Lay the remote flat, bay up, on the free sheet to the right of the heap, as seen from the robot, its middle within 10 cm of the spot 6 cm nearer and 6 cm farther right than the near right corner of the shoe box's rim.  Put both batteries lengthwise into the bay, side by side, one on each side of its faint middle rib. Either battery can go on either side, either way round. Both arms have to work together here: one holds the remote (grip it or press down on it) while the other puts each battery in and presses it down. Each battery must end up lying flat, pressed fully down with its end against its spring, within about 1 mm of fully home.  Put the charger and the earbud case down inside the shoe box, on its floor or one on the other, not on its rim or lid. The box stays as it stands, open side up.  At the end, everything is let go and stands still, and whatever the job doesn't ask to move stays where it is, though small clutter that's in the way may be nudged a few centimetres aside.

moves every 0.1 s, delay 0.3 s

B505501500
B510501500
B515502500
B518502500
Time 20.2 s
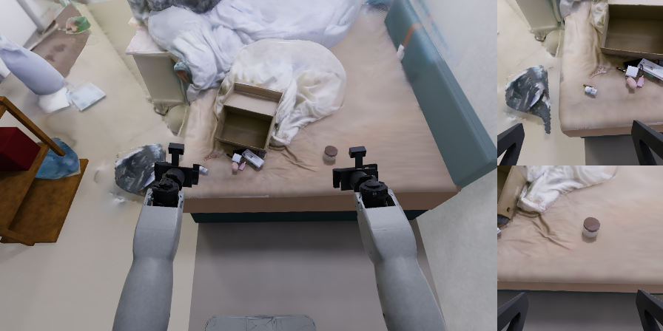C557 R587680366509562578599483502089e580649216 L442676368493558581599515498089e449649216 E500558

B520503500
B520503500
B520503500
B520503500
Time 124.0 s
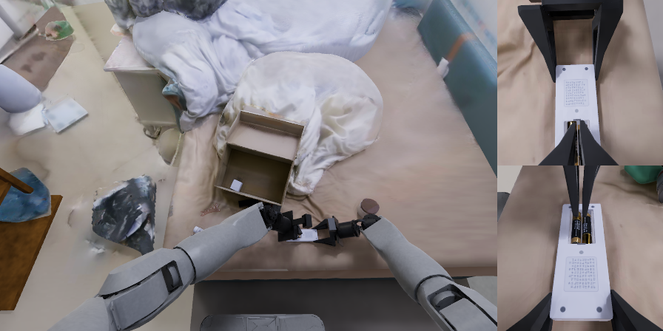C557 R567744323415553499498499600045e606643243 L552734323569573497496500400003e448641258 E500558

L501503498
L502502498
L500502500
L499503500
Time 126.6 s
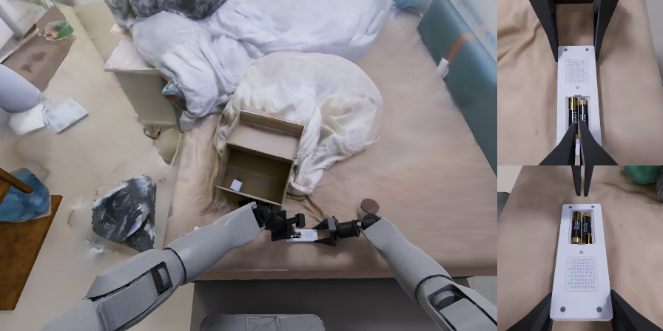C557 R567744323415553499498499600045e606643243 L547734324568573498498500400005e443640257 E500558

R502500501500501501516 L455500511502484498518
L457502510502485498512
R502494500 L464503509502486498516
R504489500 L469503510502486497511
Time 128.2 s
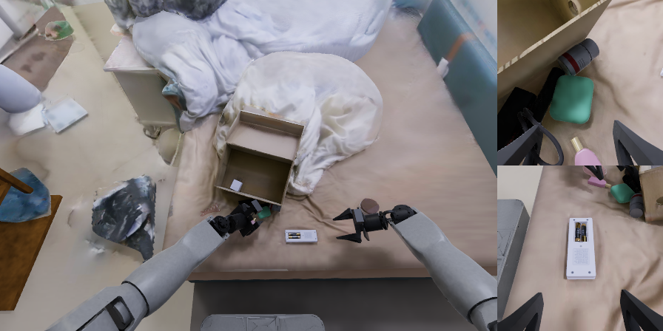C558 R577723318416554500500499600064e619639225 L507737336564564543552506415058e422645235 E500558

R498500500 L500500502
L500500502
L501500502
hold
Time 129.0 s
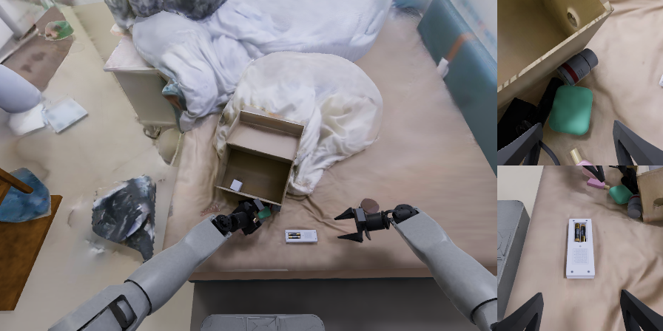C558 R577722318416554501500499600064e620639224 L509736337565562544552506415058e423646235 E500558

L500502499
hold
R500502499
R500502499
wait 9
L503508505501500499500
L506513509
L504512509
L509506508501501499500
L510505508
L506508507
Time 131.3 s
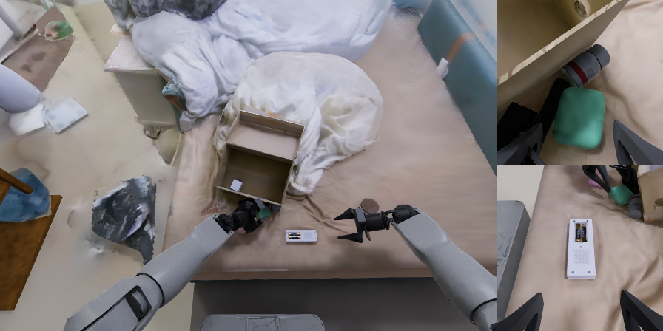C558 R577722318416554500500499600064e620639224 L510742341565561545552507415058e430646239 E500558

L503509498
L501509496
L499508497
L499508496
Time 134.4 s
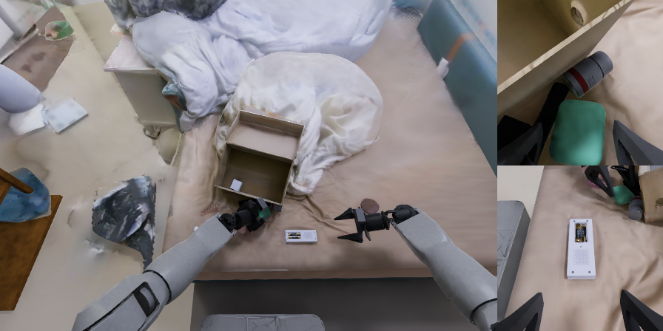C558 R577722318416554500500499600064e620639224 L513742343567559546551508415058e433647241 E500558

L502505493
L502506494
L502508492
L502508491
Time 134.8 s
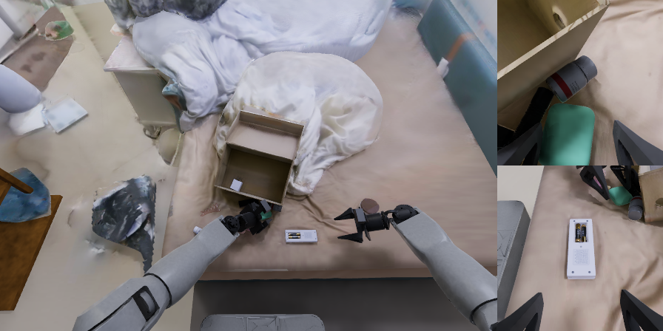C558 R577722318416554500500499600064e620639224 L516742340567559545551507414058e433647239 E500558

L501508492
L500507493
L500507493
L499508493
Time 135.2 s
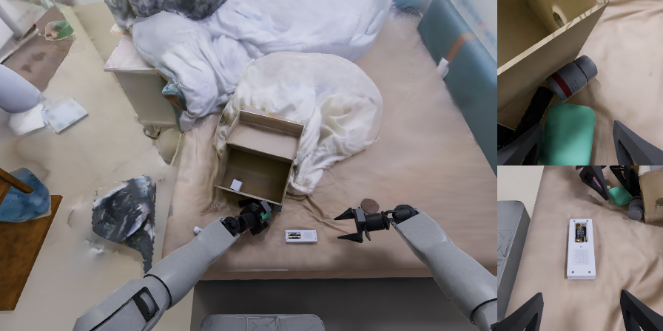C558 R577722318416554500500499600064e620639224 L516742340566559546552508415058e433647239 E500558

L499508493
L500507494
L499507494
L499506495
L499506495
L499506495
L500506495
L500506495
L500506495
L499506495
L499506495
L499506495
L500506495
L500506495
L500506495
L499506495
L499506495
L499506496
L500506495
L499506495
L499506496
L500499503
L501494509
L501494510
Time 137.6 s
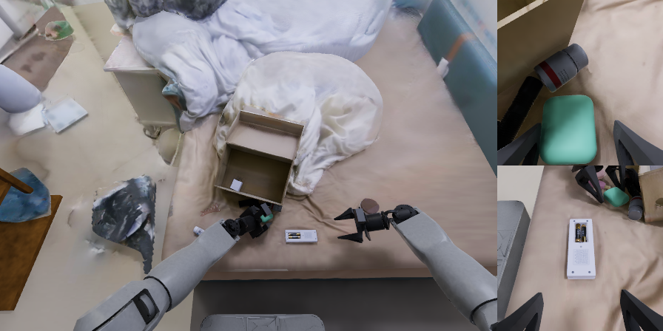C558 R577722318416554500500499600064e620639224 L516745336566561544551507414059e433648238 E500558

L501496508
L501497506
L500499505502499499470
L500500503501499499470
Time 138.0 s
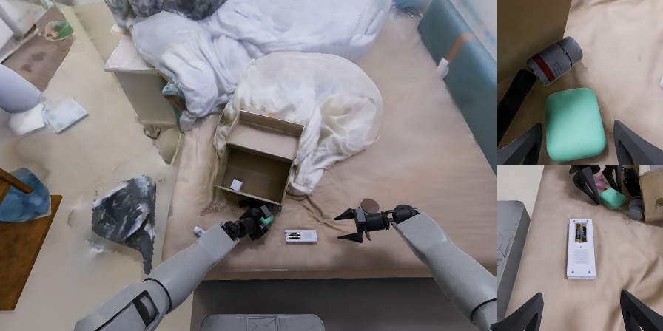C557 R583720323416554500499499600064e626637229 L522744340565561544552507415059e440646241 E500558

L500501501501500500482
L500502500500500500486
L500502500500500500486
L500501500500500500486
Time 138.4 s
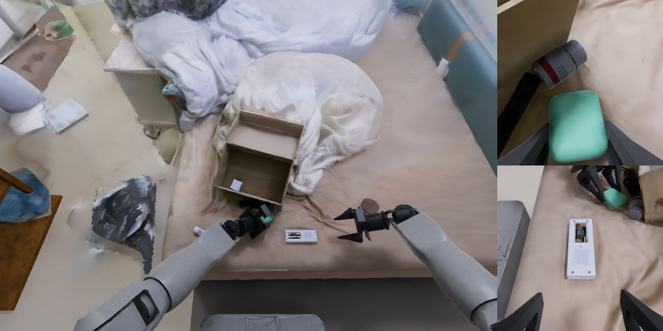C557 R583720323416554500499499600064e626637229 L522743341565561545552507415044e440646241 E500558

L496496497
L494490494
L492478488500497500490
L485474483498494501490
L486470484494485502490
L490469489491477503490
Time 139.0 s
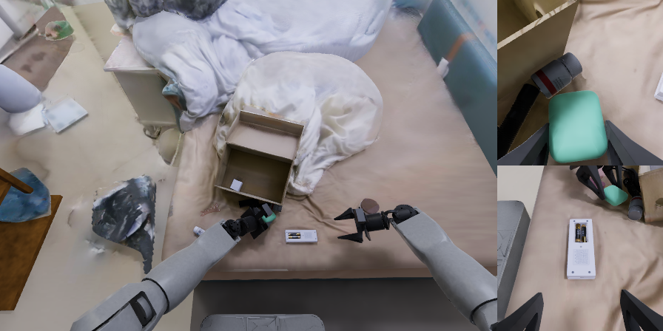C557 R583720323416554500499499600064e626637229 L523739340566560545552508415044e437645239 E500558

L498466491490473503490
L509464489490474501490
L511465493489474501490
L510467497489474501490
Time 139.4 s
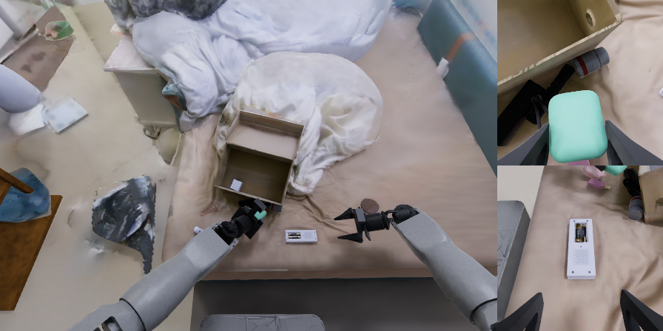C558 R577722318416554500500499600064e620639224 L506729335548568556572506431044e422648225 E500558

L509471519492480500490
L510474537495487499490
L505483553498494499490
L501488561
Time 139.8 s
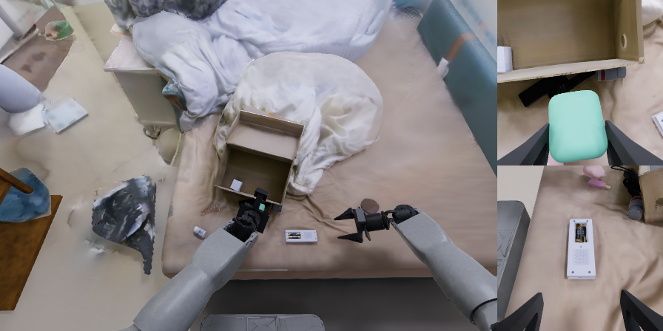C557 R583720323416554500499499600064e626637229 L513714339522578559592502462044e440650220 E500558

L500507555
L500521547502499500490
L505534534
L510542523
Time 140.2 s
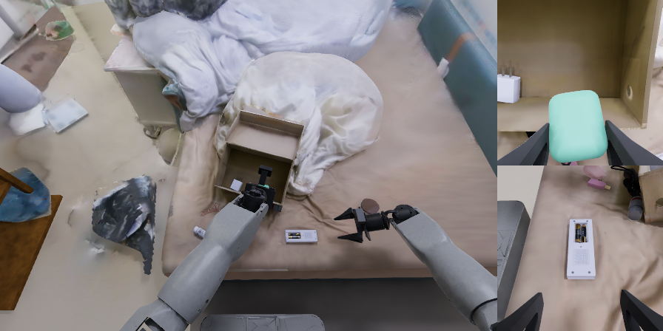C557 R583720323416554500499499600064e626637229 L516709357519579558595499470044e452650231 E500558

L513539517
L509533517501500500490
L506523516
L506516514
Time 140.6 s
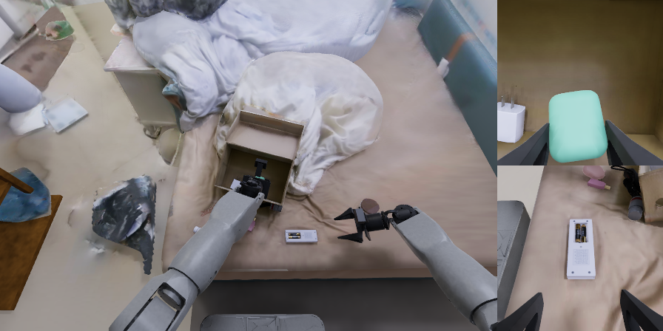C557 R583720323416554500499499600064e626637229 L514723370518579559596500471044e458647245 E500558

L506509510
L504506507
L504503503
L505501502
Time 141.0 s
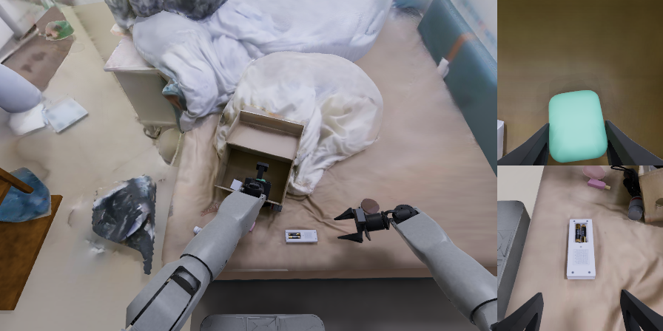C557 R583720323416554500499499600064e626637229 L515733374517579559596501472044e464645251 E500558

L505500502
L504500502
L504501502
L504501502
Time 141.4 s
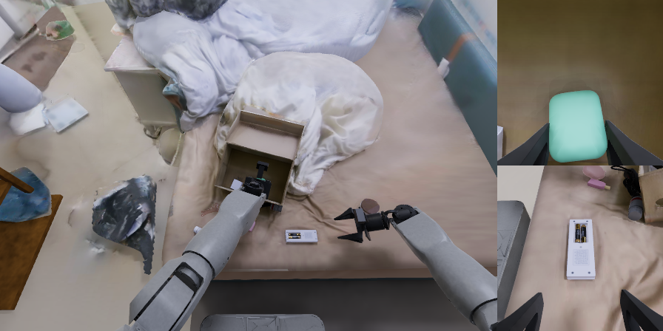C557 R583720323416554500499499600064e626637229 L515733375517579559596501472044e465644253 E500558

L504500502
L504500502
L504500502
L504500502
L504500502
L504500502
L504500502
L504500502
L504500502
L504500502
L504500502
L504500502
L504500502
L504500502
L504500502
L504500502
L504500502
L504500502
L504500502
L503495499
L503489497
L502492496500501499517
L501499497500501499517
L499504498500500500513
L499504498
L500504497
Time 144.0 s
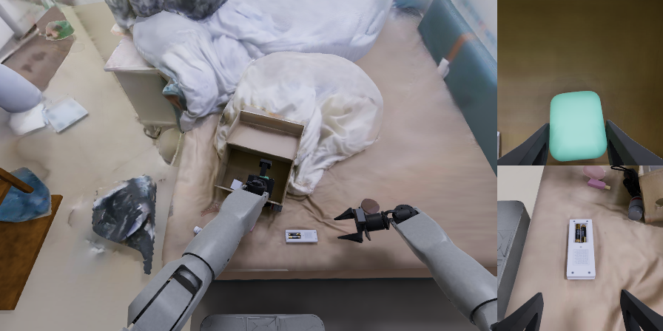C557 R583720323416554500499499600064e626637229 L519729375519577561596500470051e465645252 E500558

L500503497
L500503498
L498490494
L496477489
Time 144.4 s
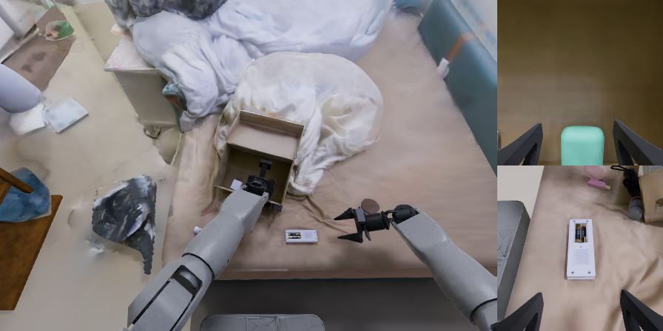C557 R583720323416554500499499600064e626637229 L519729375519577560596500470058e464645251 E500558

L494463482499501500500
L491459477
L484458475499502500500
L479460473500503500500
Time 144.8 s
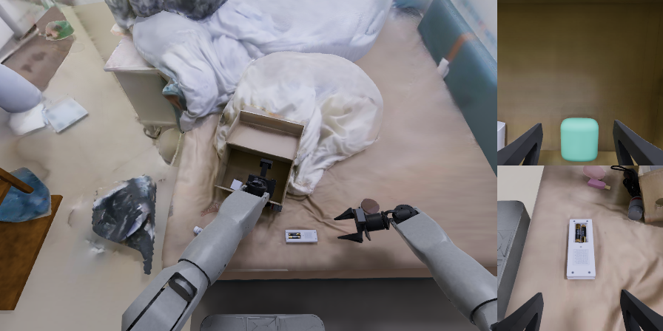C557 R583720323416554500499499600064e626637229 L518723372519578560595500470058e461647247 E500558

L471474475500505500500
L465486479501506501500
L465494482500507501500
L464495482500507501500
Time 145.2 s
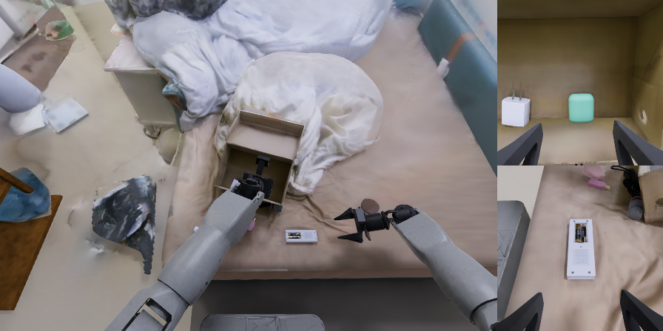C557 R583720323416554500499499600064e626637229 L513705363522578559594499467058e449649237 E500558

L466493483501507500500e448487492
L468493485501507500500e450485495
L476496491501505501500
L479496494501503501500
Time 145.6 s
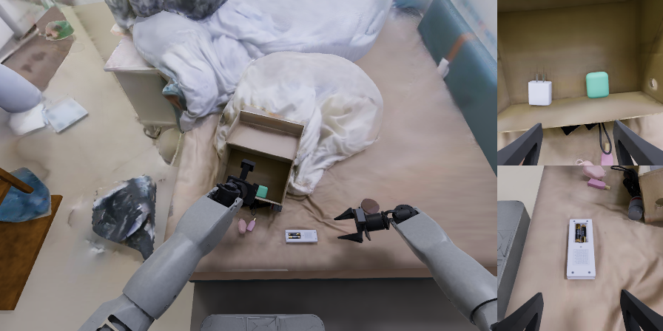C557 R583720323416554500499499600064e626637229 L500702356526578557591500459058e433646231 E500558

L484496494501503500500
L488496492501504499500e476490499
L488499493500503500500e477489501
L487499496500503500500
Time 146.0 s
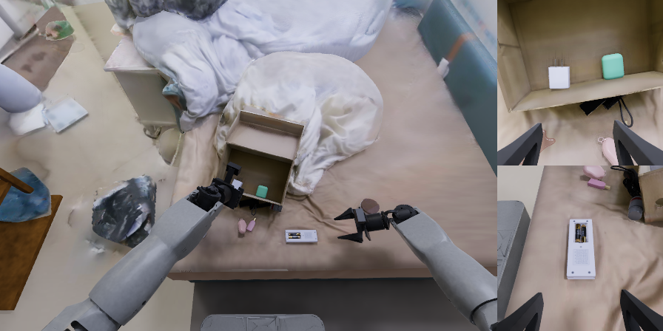C557 R583720323416554500499499600064e627637229 L490700352529578556588501453058e419641229 E500558

L490496500
L492495501502502500500
L494496499
L494497498
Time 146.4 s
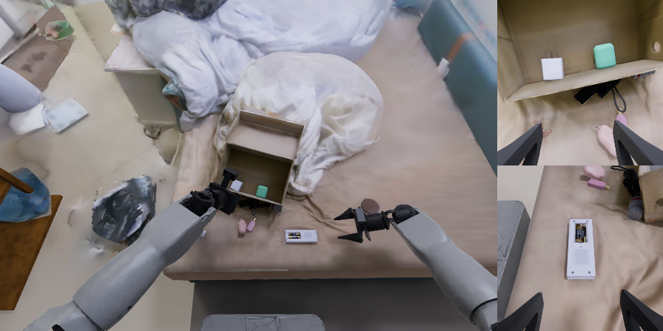C557 R583720323416554500499499600064e627637229 L488700347533578553586499449058e412638228 E500558

L494499498500502500500e487493503
L498500497e490494504
L497500501
L500499503
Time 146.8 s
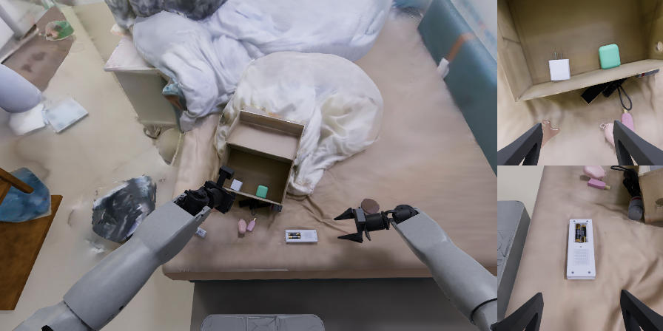C557 R583720323416554500499499600064e627637229 L485698348533577554585500448058e409636228 E500558

L501498503
L502498502
L502499502
L502500501
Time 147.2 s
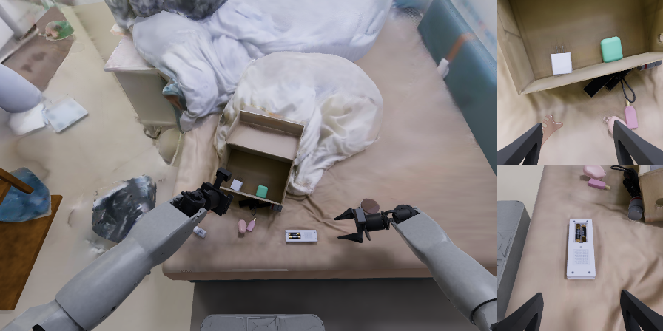C557 R583720323416554500499499600064e627637229 L482699346533578553584501446058e406634229 E500558

hold
hold
hold
hold
hold
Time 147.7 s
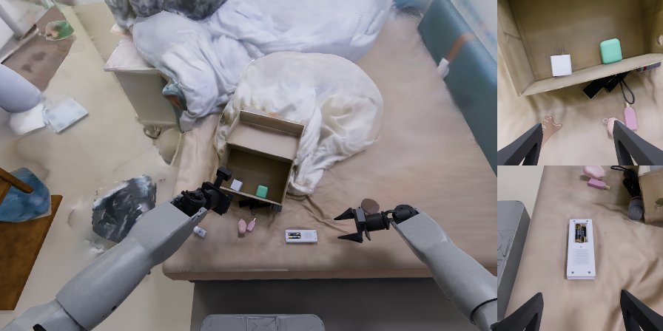C557 R583720323416554500499499600064e627637229 L483699347533578553584500446058e406634229 E500558

hold
hold
hold
hold
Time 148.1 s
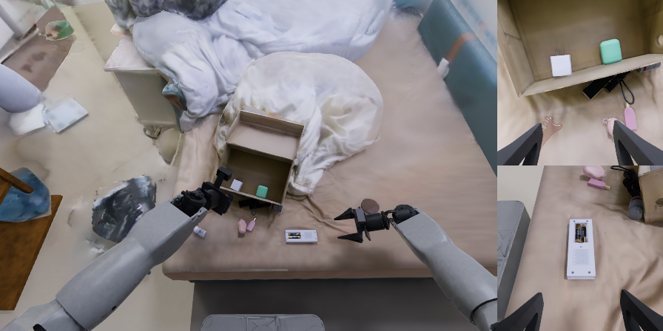C557 R583720323416554500499499600064e627637229 L483699347533578553584500446058e406634229 E500558

hold
hold
hold
hold
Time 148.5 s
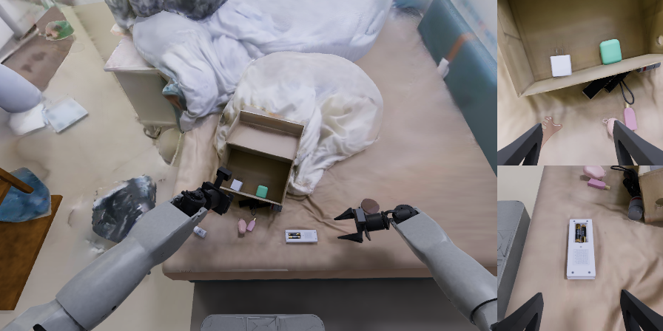C557 R583720323416554500499499600064e627637229 L483699347533578553584500446058e406634229 E500558

hold
hold
hold
hold
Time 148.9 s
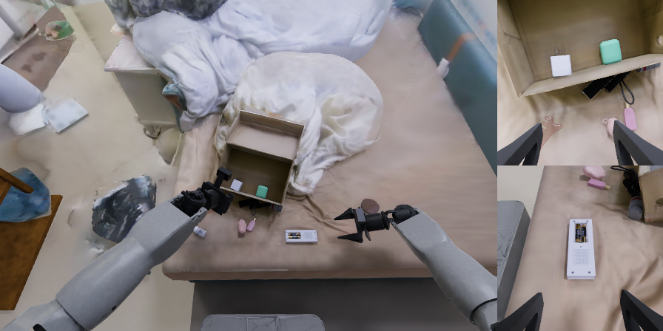C557 R583720323416554500499499600064e627637229 L483699347533578553584500446058e406634229 E500558

hold
hold
hold
hold
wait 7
done
